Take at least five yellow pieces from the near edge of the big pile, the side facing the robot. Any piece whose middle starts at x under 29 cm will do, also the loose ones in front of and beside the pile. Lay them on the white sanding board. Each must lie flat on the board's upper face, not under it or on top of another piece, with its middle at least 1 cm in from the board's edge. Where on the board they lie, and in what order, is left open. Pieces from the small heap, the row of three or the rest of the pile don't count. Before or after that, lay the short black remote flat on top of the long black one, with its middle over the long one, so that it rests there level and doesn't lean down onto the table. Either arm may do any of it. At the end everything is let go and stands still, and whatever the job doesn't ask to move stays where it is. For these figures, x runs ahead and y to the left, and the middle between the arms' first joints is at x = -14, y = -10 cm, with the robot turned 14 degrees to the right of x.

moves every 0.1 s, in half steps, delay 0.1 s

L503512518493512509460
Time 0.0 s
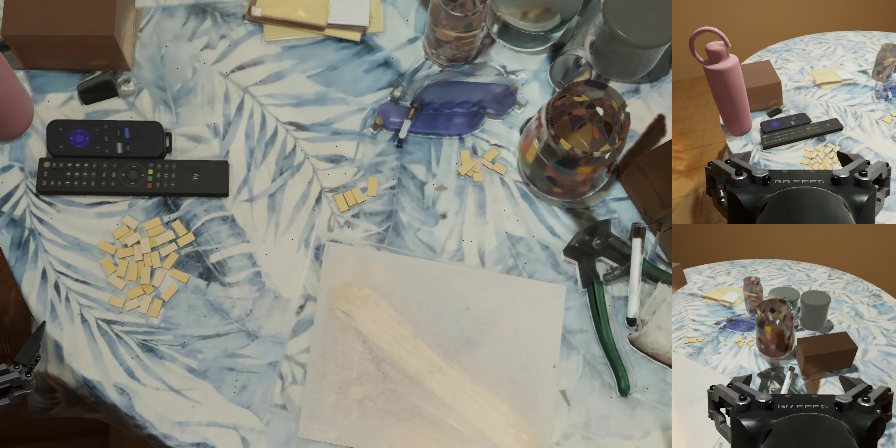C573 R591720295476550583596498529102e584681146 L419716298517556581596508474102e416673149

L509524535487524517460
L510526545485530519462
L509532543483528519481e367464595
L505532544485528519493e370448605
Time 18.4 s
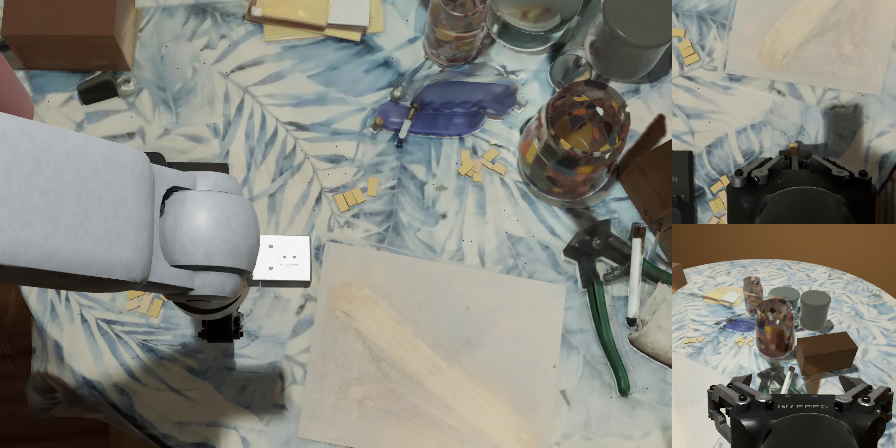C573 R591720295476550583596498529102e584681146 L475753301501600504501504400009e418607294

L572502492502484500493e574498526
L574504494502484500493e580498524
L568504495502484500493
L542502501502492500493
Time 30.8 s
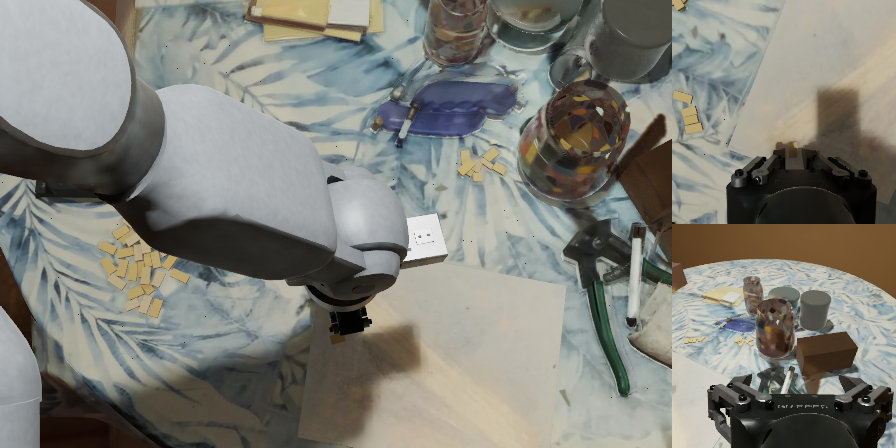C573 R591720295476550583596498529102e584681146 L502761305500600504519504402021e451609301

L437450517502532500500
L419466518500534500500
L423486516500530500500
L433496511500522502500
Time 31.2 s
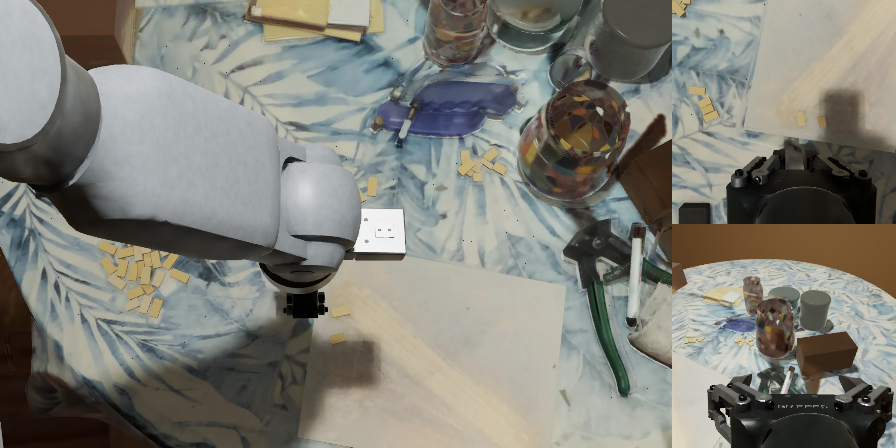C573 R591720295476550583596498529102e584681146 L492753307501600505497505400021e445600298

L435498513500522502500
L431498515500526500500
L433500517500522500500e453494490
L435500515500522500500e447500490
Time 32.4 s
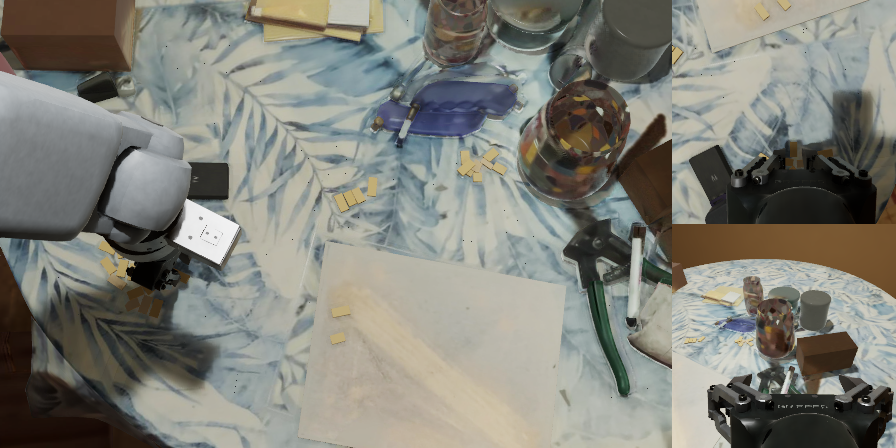C573 R591720295476550583596498529102e584681146 L459757314503600503455504411021e427598294

L494518502
L498518502
L498514504
L498508506e488514501
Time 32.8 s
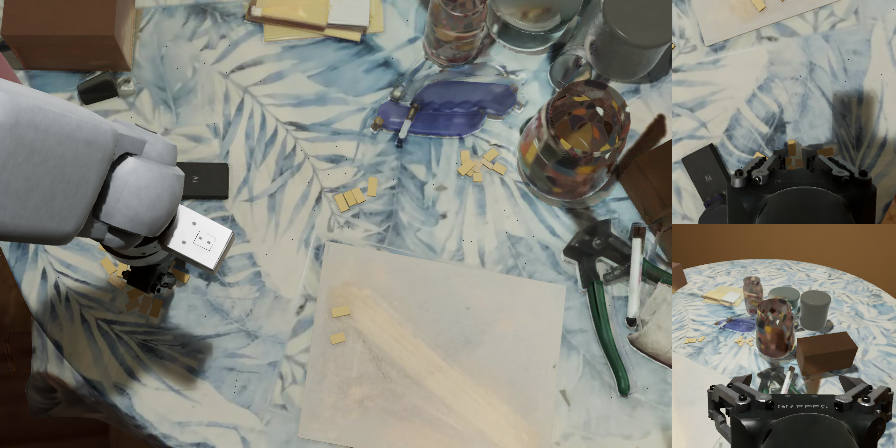C573 R591720295476550583596498529102e584681146 L458760313503600503455504411021e427600295

L498508506e488514501
L500508504
L500508504
L500506506
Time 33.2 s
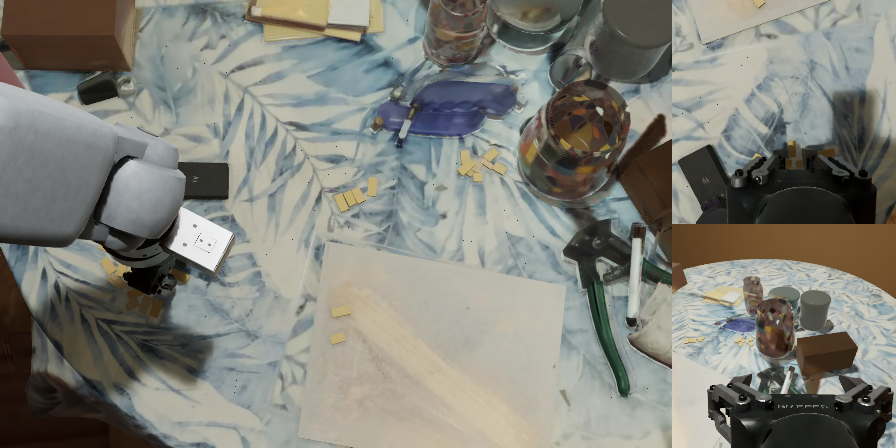C573 R591720295476550583596498529102e584681146 L458762313503600503455504411021e426603295

L498506506
L500506506
L500504504
L500502504
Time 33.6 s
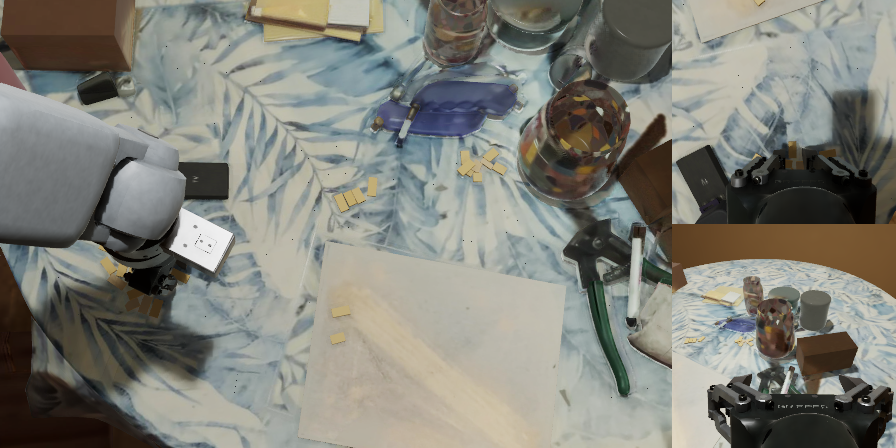C573 R591720295476550583596498529102e584681146 L458763314503600504455504411021e426603296

L500502504
L500502504
L500502504
L500502504
L500502504
L500502504
L500502504
L500502504
L500502504
L500502504
L500502504
L500502504500500500480
L500502504500500500480
L498502502500500500488
L498500502500500500493
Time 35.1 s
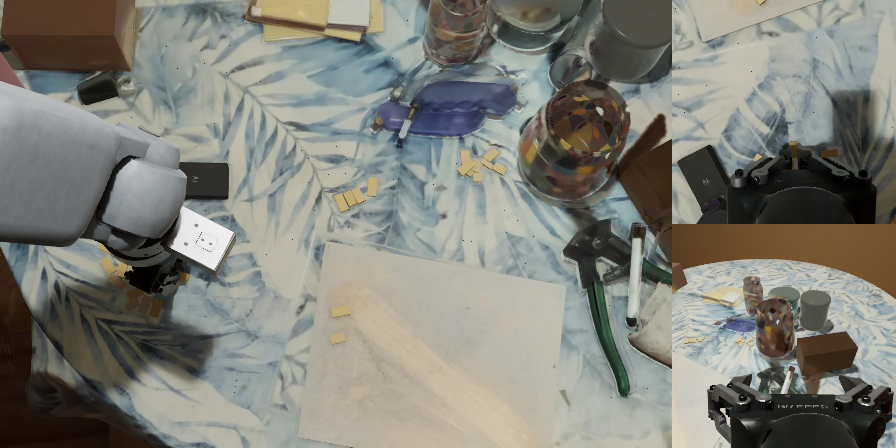C573 R591720295476550583596498529102e584681146 L458763314503600504455505411008e426603296

L500500500500500500493
L500500500500500500493
L500472500
L498442500
L500454502
L500486498
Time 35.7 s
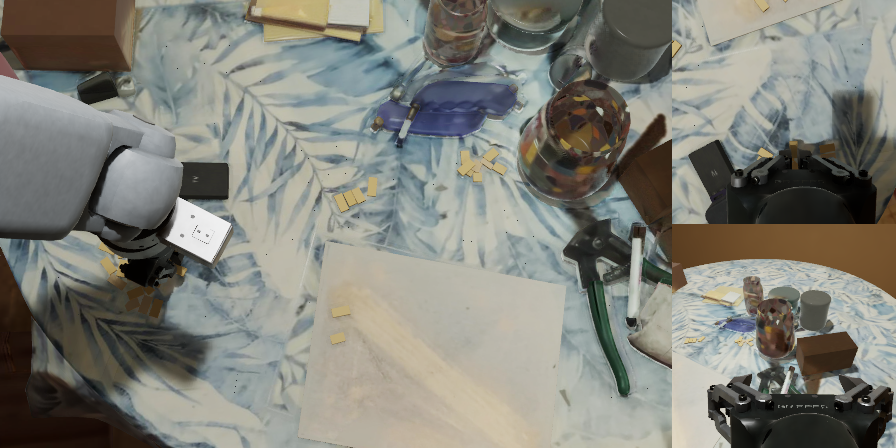C573 R591720295476550583596498529102e584681146 L458757315503600504454505411008e425599294

L500500494
hold
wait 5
L530494498500494500493
L558488495500488500493
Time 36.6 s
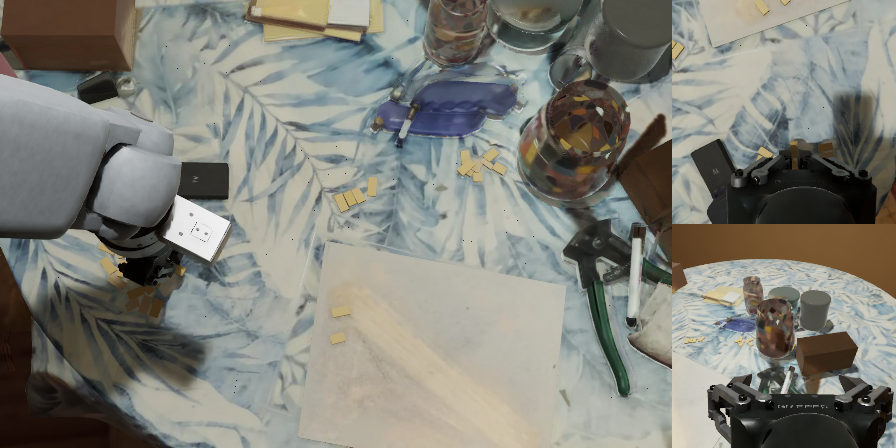C573 R591720295476550583596498529102e584681146 L458755314503600504456504410008e425598293

L568488497500492500493
L566494497500492500493
L572498496500488500493e517522515
L568500501502490500493e515522513
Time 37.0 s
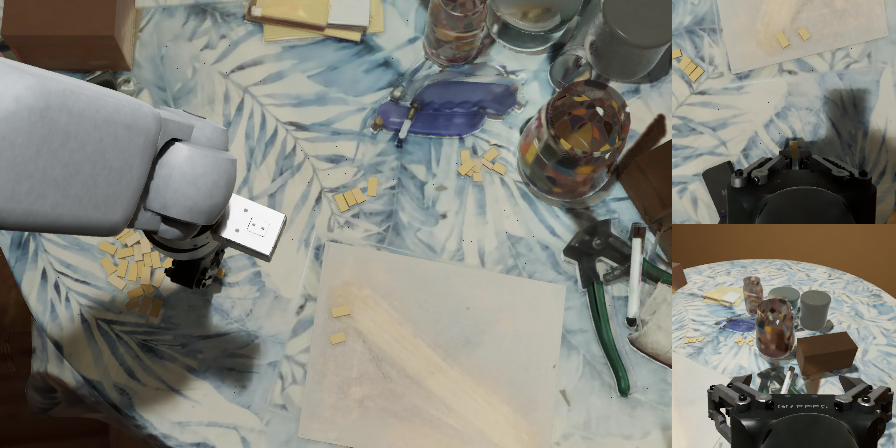C573 R591720295476550583596498529102e584681146 L471754313502600503463504407009e430599295

L568500499502490500493
L572500500502488500493
L568500501500490498493
L566504503500490498493
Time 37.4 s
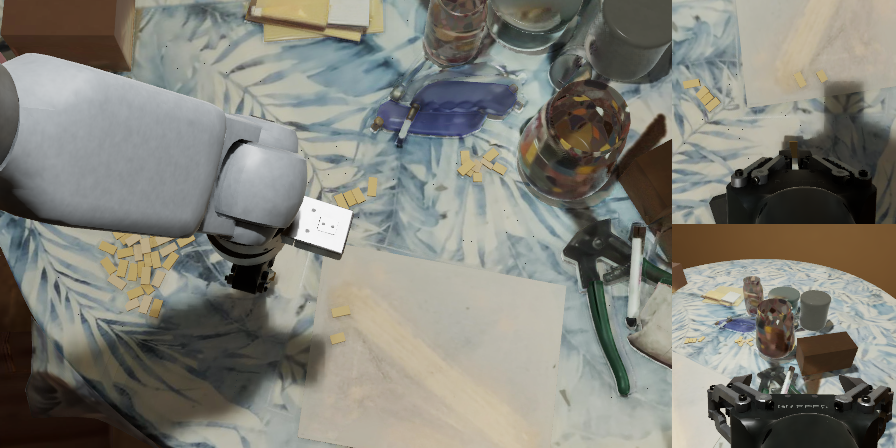C573 R591720295476550583596498529102e584681146 L484754312501600504472504404009e435603298

L568506503502488500493
L568506501502488500493e553512512
L552514502502490500493e551512510
L537520505502494500493
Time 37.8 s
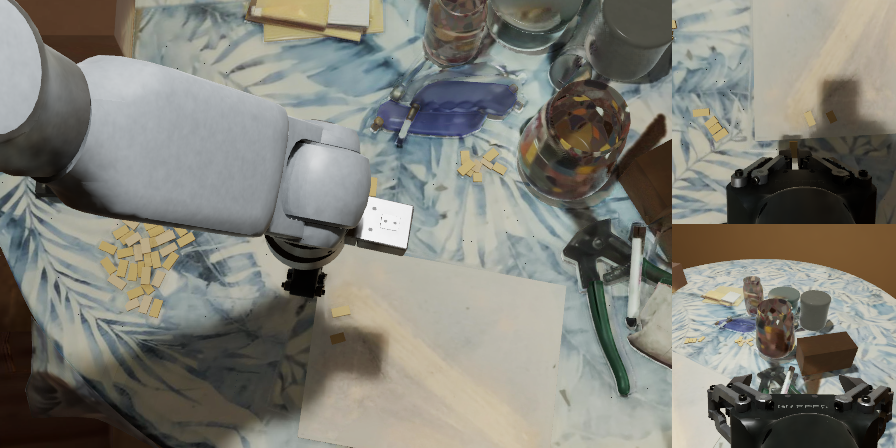C573 R591720295476550583596498529102e584681146 L496755312502600504480504402009e442607300

L528522502500494500493
L526516502
L522512504502496500493
L518510503e526504502
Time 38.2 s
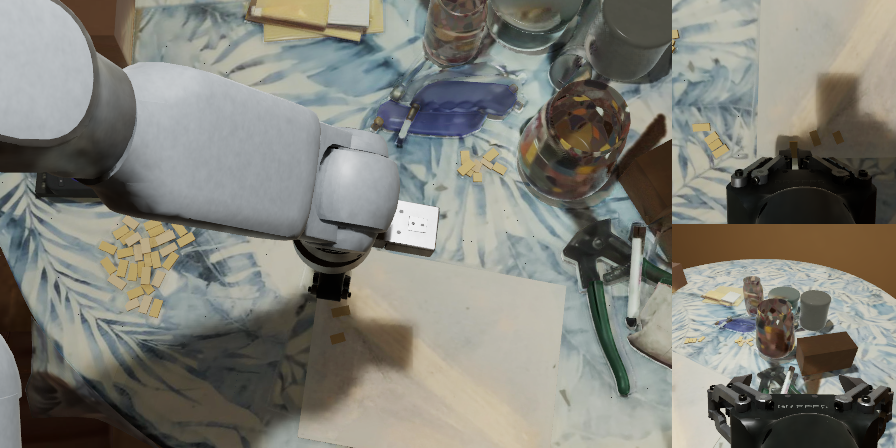C573 R591720295476550583596498529102e584681146 L502758312501600504484504401009e447610302

L516510503500496500493e526500500
L508506505
L502508506
L502512502
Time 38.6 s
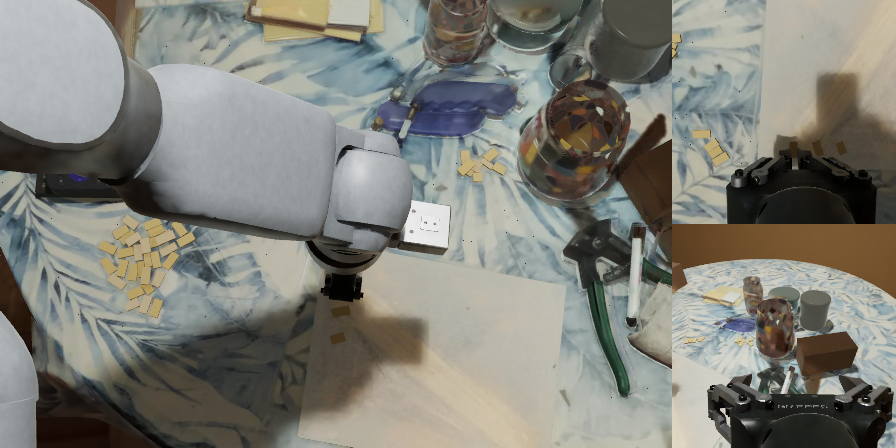C573 R591720295476550583596498529102e584681146 L504760312501600504486504401009e451611302

L502514502
L502510504
L500506502
L500502502
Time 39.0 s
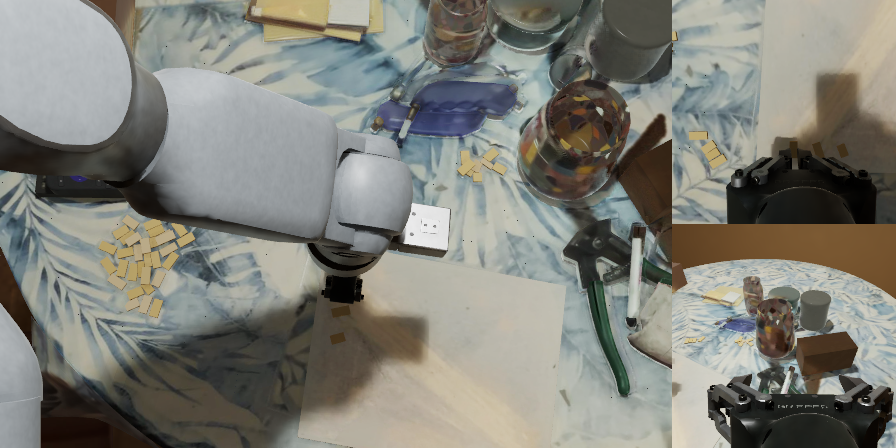C573 R591720295476550583596498529102e584681146 L504762312501600504486504401009e451613302

hold
hold
L502502502502500500523
L502502502502500500523
L502500498500500500519
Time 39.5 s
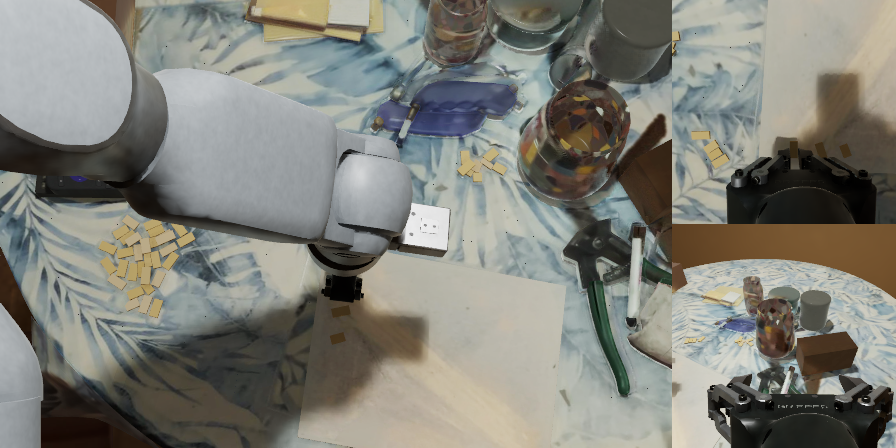C573 R591720295476550583596498529102e584681146 L504762312501600504486504401017e451613302

L502502506502502500508
L503502510
L503502510
L503502510
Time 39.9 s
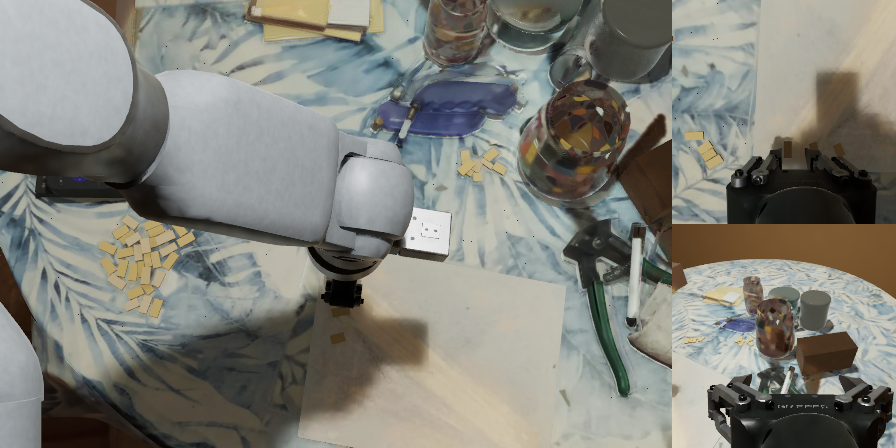C573 R591720295476550583596498529102e584681146 L504762311501600503486503401028e451612302

L503490510
L503478510
L464458503502504498500
L427448492500508498500
L411466487498506502500
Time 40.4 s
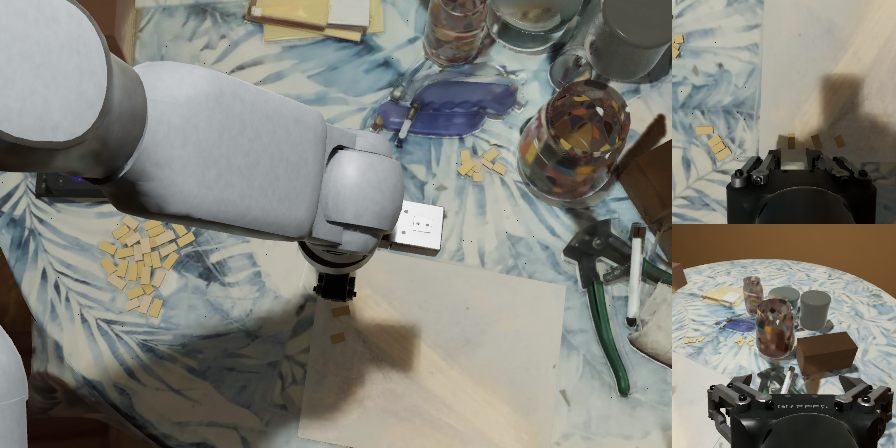C573 R591720295476550583596498529102e584681146 L500756312502600505484505402031e448608301

L424488482498506502500
L426498484500508500500
L455498491
L455498491498502500500
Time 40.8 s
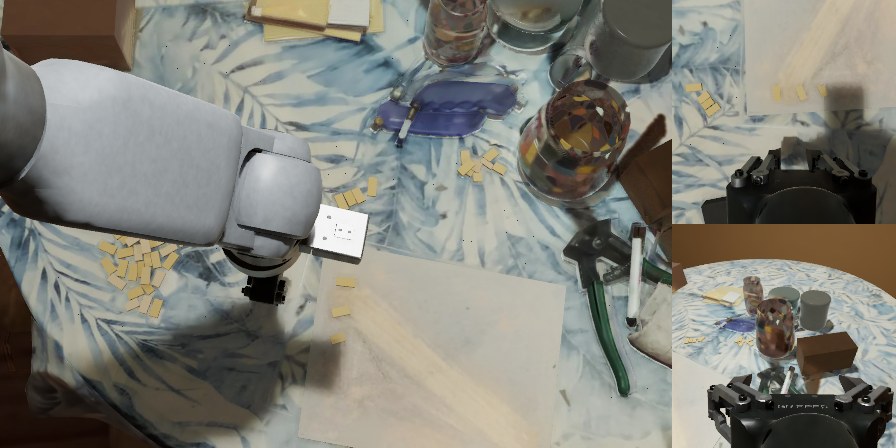C573 R591720295476550583596498529102e584681146 L485753310502600505479505402031e437600297

L443498492500506500500
L421500490500506502500
L455500490
L455500491500502500500
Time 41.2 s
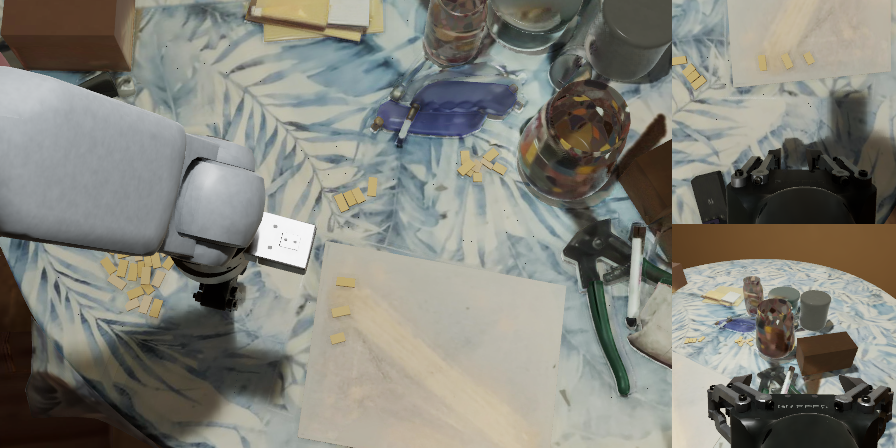C573 R591720295476550583596498529102e584681146 L474753308501600504475505403031e431598295

L443500492500506498500
L423500490500506500500
L455498493
L461508493
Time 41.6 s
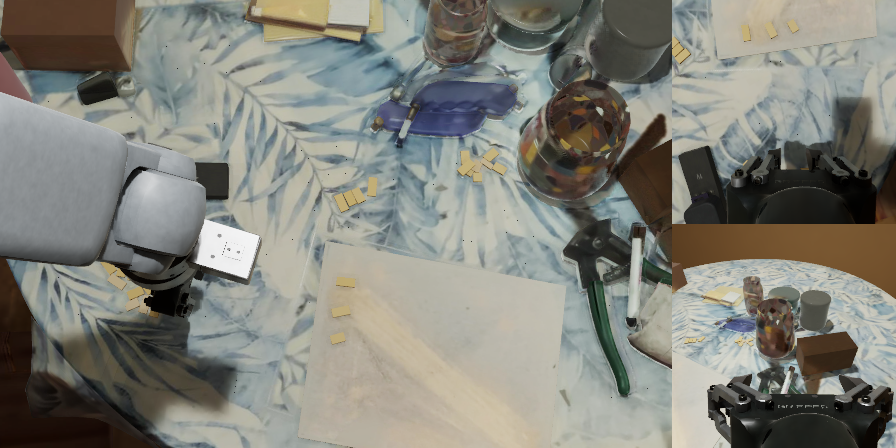C573 R591720295476550583596498529102e584681146 L463753307502600504471505404031e426596292

L458516495500502500500
L449518494
L461514495500502500500
L472512498
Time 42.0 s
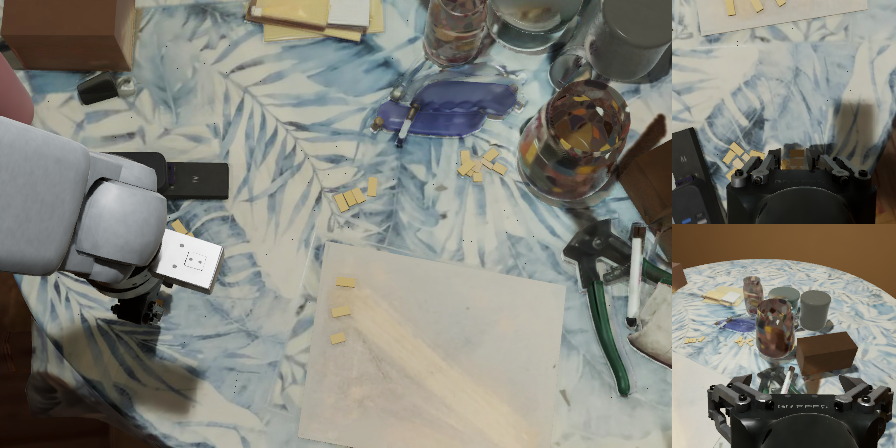C573 R591720295476550583596498529102e584681146 L454756305502600504470504405031e422597292

L484516501
L496518502
L500518504
L500514504
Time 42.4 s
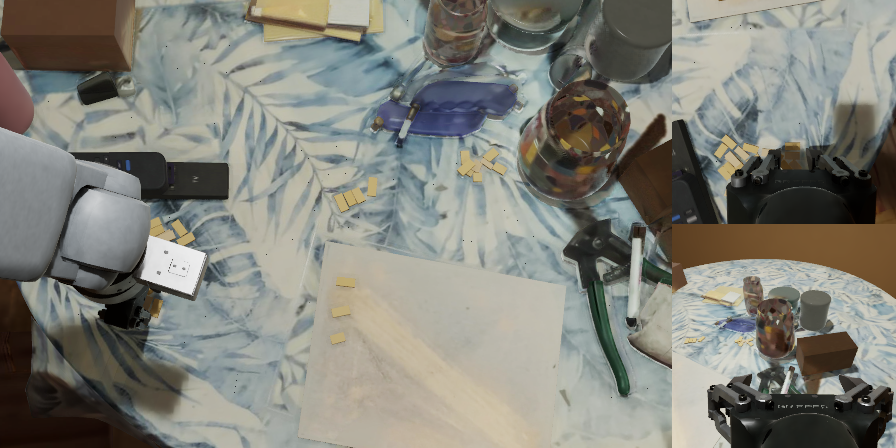C573 R591720295476550583596498529102e584681146 L451759305502600504470504405031e421598292

L502508506
L502506506
L502508506
L502508504
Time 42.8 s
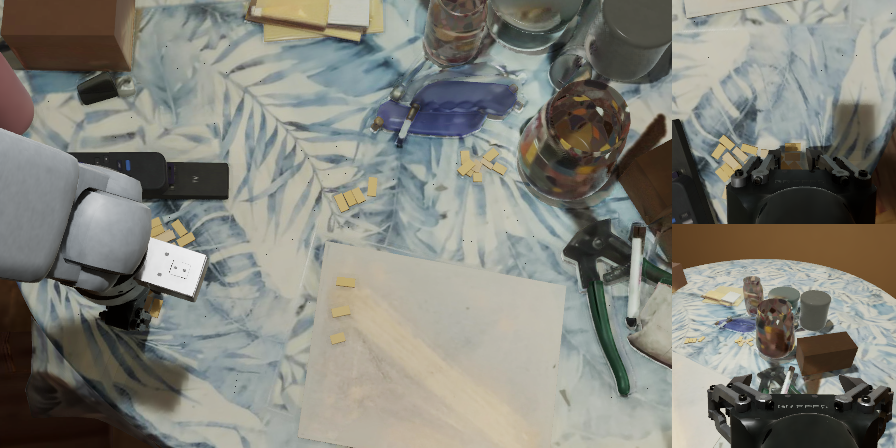C573 R591720295476550583596498529102e584681146 L451761305502600504470504405031e421600293

L504506504
L504506504
L502506504
L502504504
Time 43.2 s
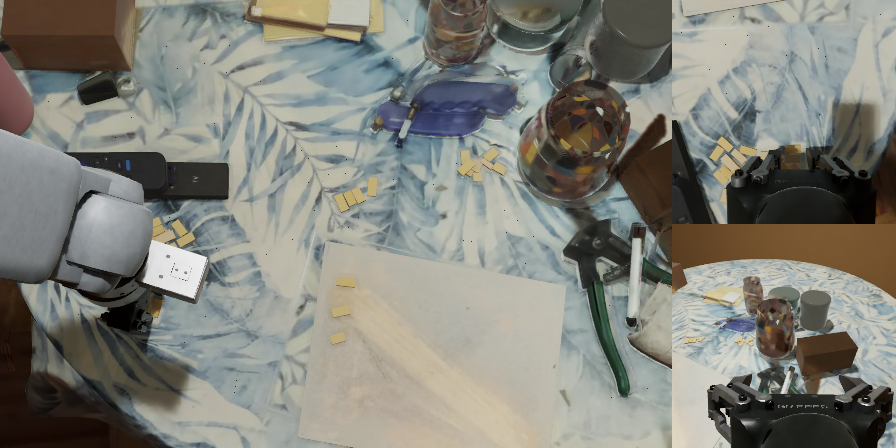C573 R591720295476550583596498529102e584681146 L451762305502600504470504405031e422601293

L502504504
L502502504
L502502504
L502504504
L502504504
L502502504
L502502504
L502504504
L502504504
L502502504
L502502504
L502504504
L502504504500502500479
L502502504500502500479
L502502500500500500485
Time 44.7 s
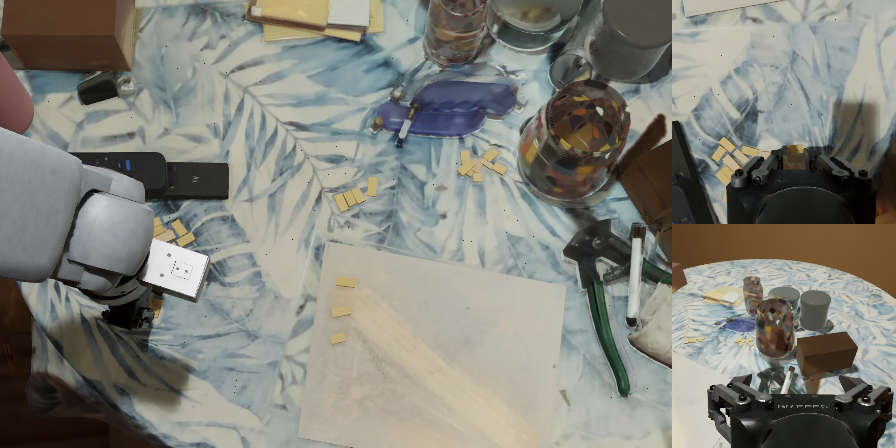C573 R591720295476550583596498529102e584681146 L452763306502600504469505405022e422602294

L500502498500500500491
L500502498500500500491
L500502498500500500491
L500472498
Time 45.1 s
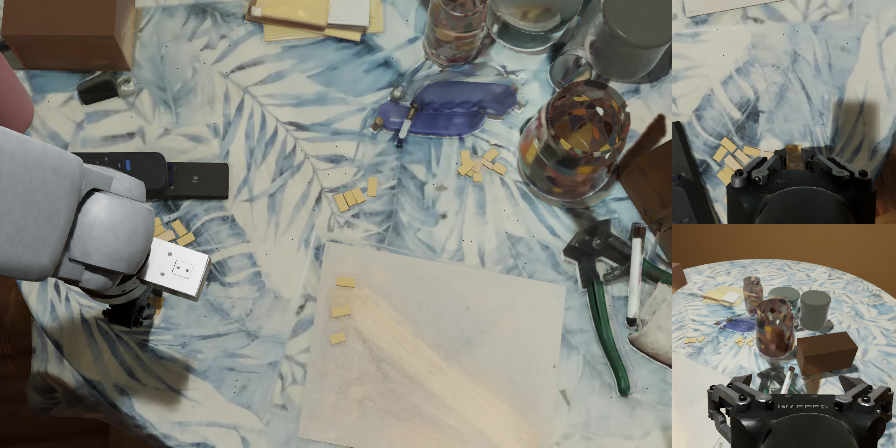C573 R591720295476550583596498529102e584681146 L452763306502600504469505405019e422601293

L500444498
L500454504
L500484500
hold
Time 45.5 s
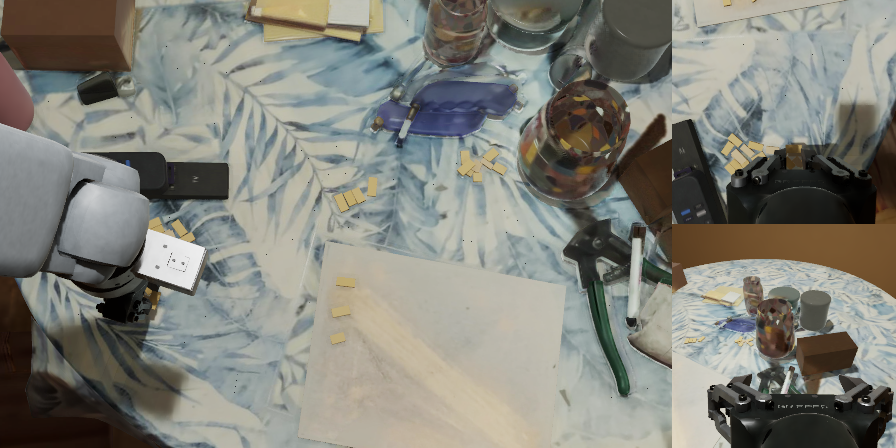C573 R591720295476550583596498529102e584681146 L452756306502600504469505405019e421596291

hold
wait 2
L527494492500494500490
L555488482500488500490
L574486476500488498490
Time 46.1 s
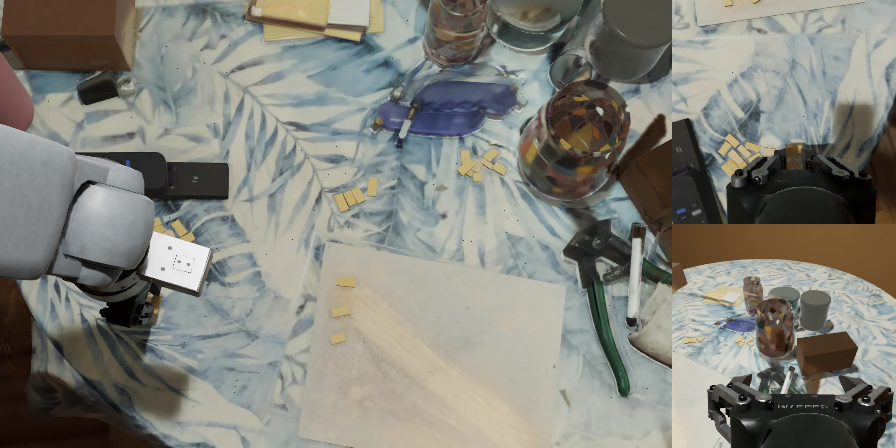C573 R591720295476550583596498529102e584681146 L454755304501600504473504404019e422596291

L572494474500488498490
L572498474500488500490
L572500472500488500490e546508518
L574500474500488498490e554506518
